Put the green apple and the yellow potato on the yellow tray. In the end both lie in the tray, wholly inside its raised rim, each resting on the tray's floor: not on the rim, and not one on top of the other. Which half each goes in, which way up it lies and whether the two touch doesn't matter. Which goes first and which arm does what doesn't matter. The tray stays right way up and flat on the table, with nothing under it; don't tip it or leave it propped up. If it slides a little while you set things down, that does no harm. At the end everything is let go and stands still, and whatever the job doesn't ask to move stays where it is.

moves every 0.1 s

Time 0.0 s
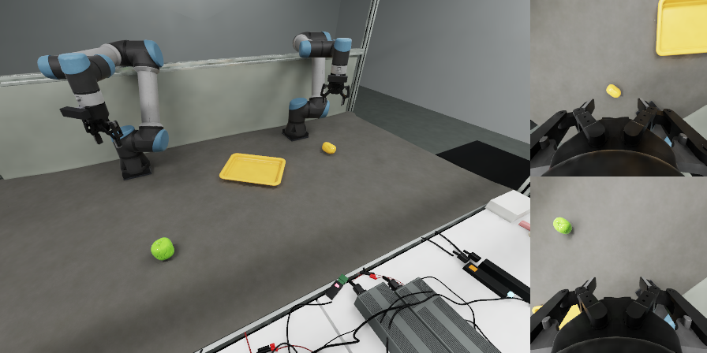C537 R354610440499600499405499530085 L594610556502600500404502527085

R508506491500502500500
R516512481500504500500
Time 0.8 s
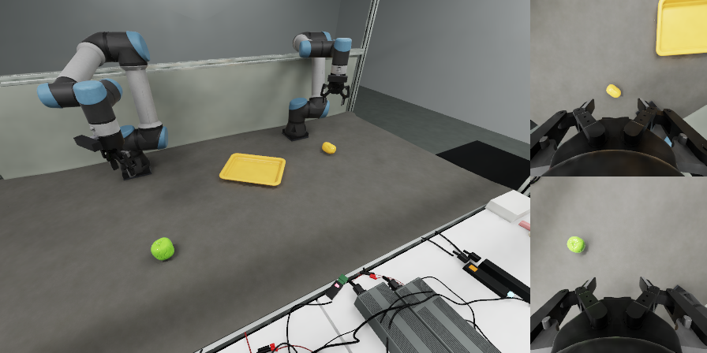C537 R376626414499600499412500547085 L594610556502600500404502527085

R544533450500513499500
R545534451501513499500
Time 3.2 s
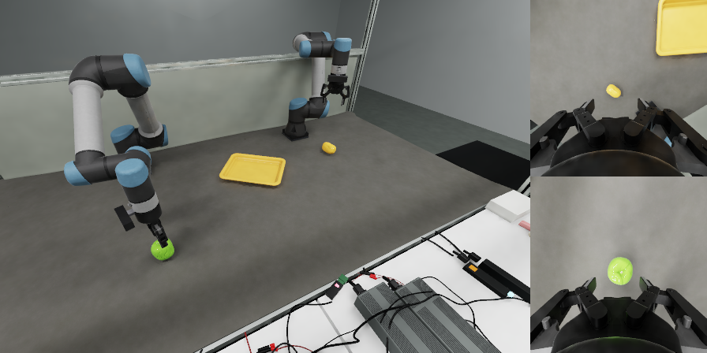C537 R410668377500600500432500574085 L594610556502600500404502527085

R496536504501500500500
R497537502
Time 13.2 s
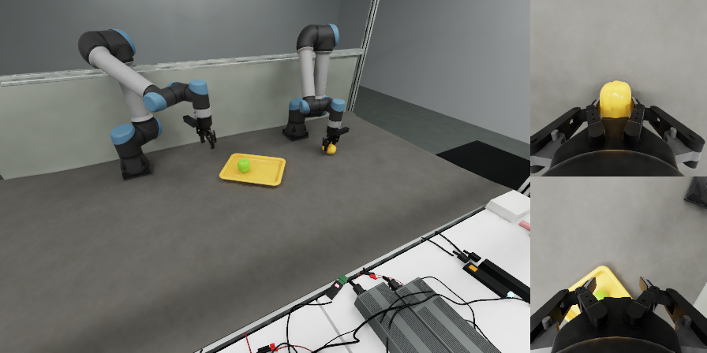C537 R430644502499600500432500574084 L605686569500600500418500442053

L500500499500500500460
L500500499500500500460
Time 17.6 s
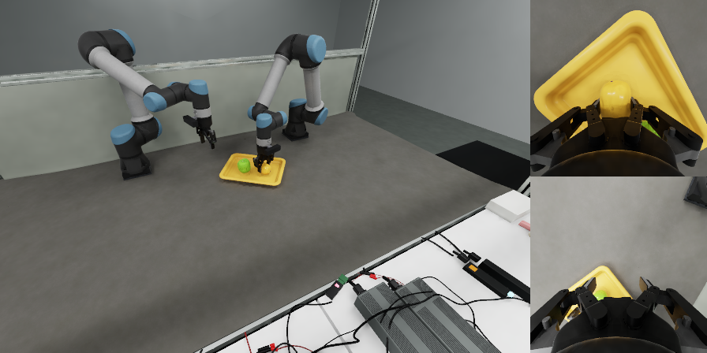C537 R430644502499600500432500574084 L500685511500600500426499432051

hold
hold
hold
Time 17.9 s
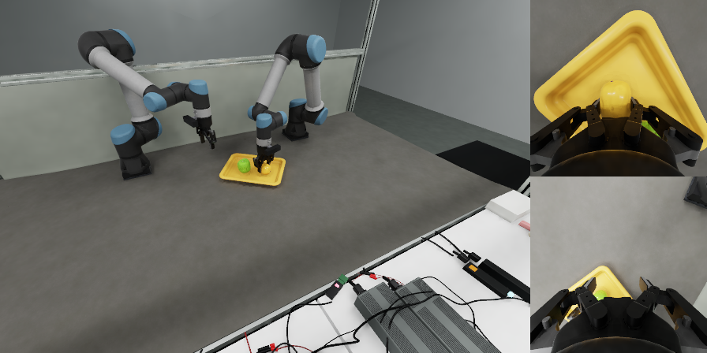C537 R430644502499600500432500574084 L500685511500600500426499432051

L501500500501500500534
L501499500501500500534
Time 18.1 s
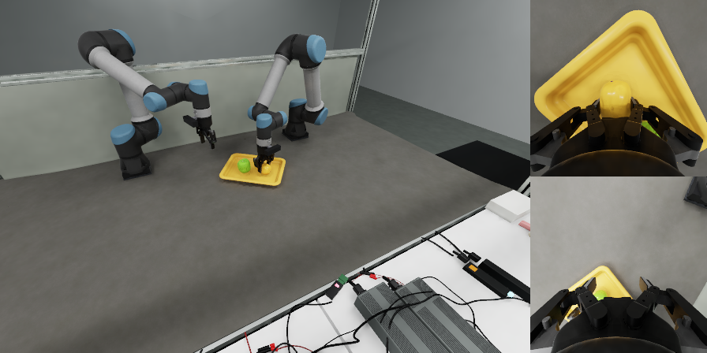C537 R430644502499600500432500574084 L501685511500600500426500432054

L500493500500500500534
L500487500500500500528
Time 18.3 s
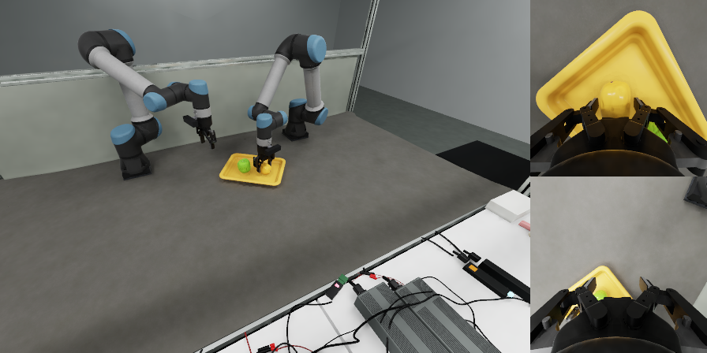C537 R430644502499600500432500574084 L501684511500600500426500432076

L499474499500500500515
L499465499
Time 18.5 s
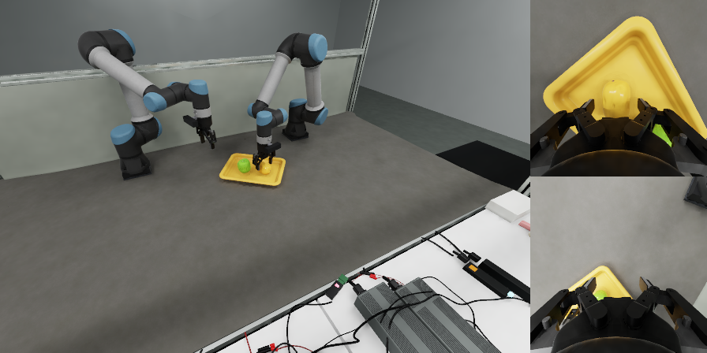C537 R430644502499600500432500574084 L501680511500600501426501432085

L499452499
L499446500
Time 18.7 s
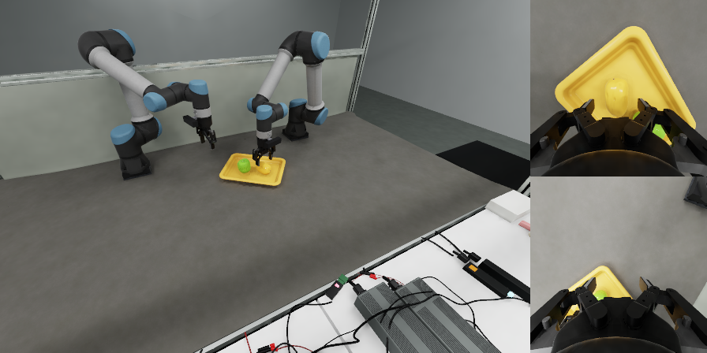C537 R430644502499600500432500574084 L501672511500600501426501432085

L499446499
L499450499
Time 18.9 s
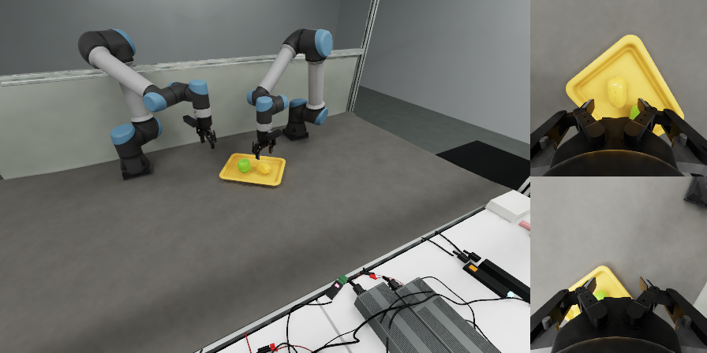C537 R430644502499600500432500574084 L501663511500600501426501432085

L499461499
L499469499
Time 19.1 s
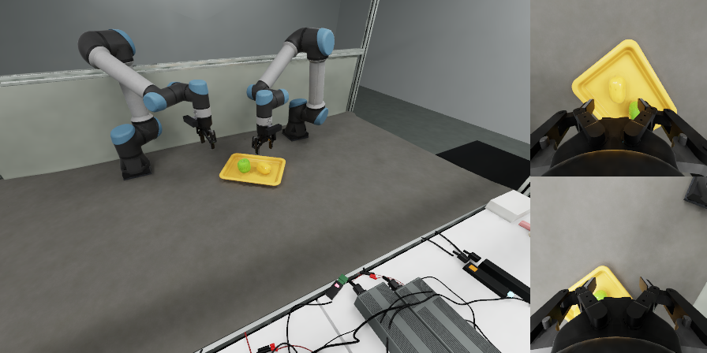C537 R430644502499600500432500574084 L501656511500600501426501432085

L499483499
L499490499
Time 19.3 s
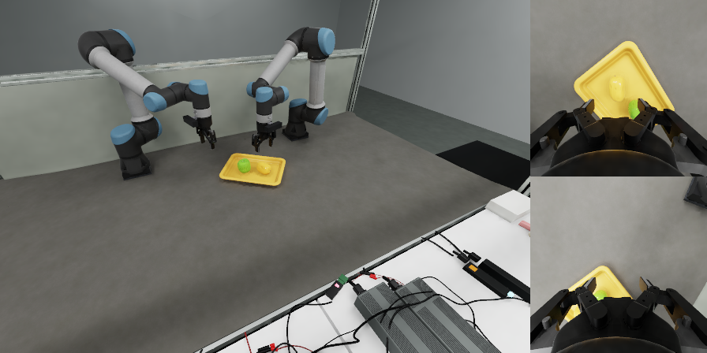C537 R430644502499600500432500574084 L501654511500600501426501432085

L499496499
L499497499
L499497499
L499497499
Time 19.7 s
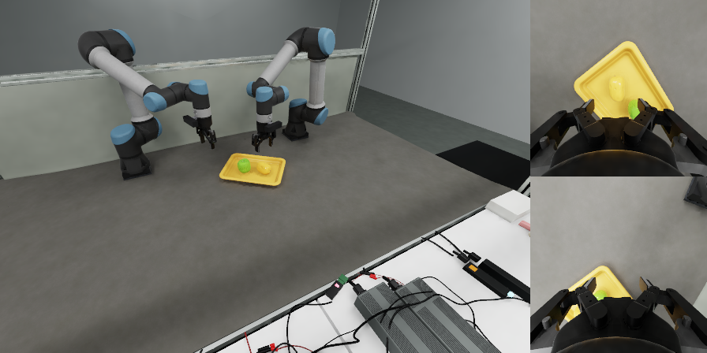C537 R430644502499600500432500574084 L501653511500600501426501432085

L499498499
hold
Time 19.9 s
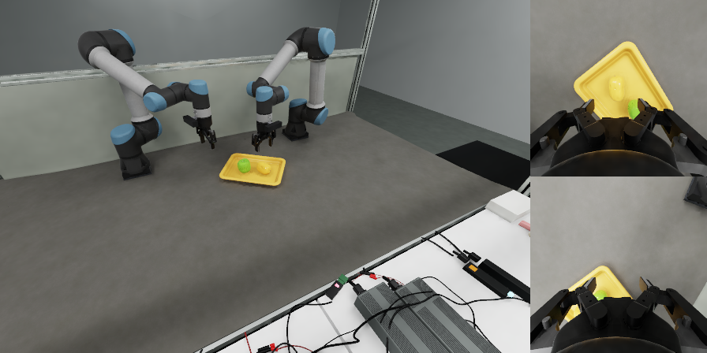C537 R430644502499600500432500574084 L501653511500600501426500432085

hold
hold
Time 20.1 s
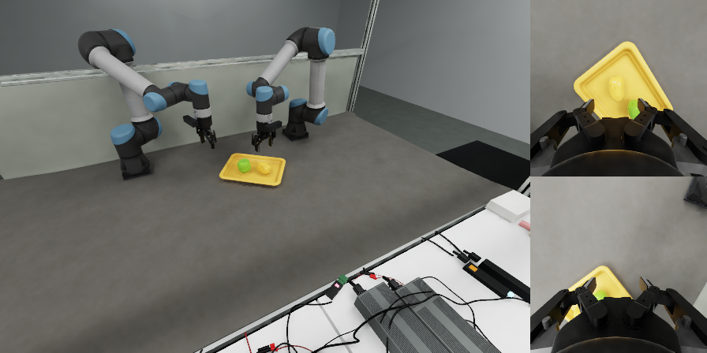C537 R430644502499600500432500574084 L501653511500600501426500432085

hold
hold
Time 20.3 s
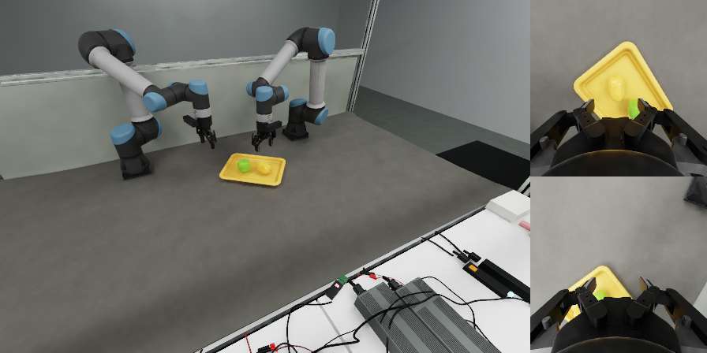C537 R430644502499600500432500574084 L501653511500600501426500432085

hold
hold
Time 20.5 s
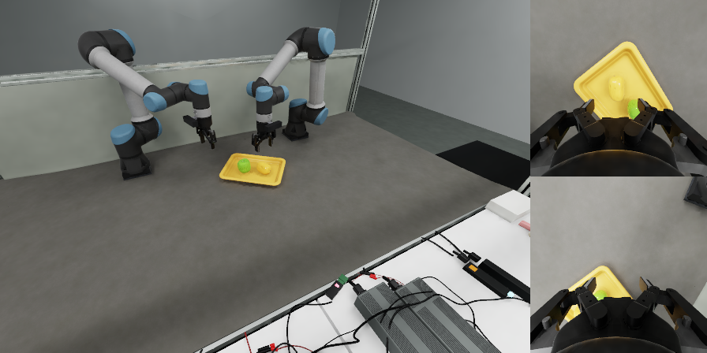C537 R430644502499600500432500574084 L501653511500600501426500432085

hold
hold
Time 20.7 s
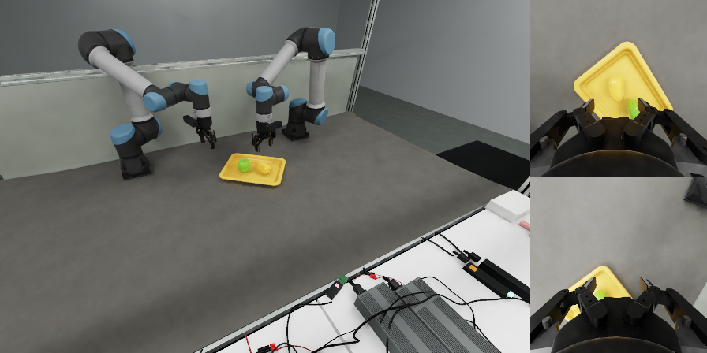C537 R430644502499600500432500574084 L501653511500600501426500432085

hold
hold
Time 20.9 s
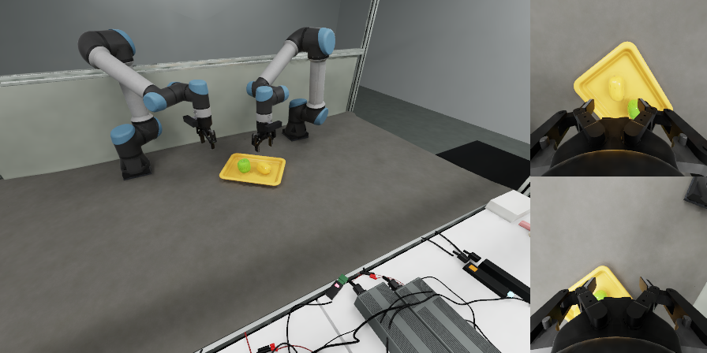C537 R430644502499600500432500574084 L501653511500600501426500432085

done
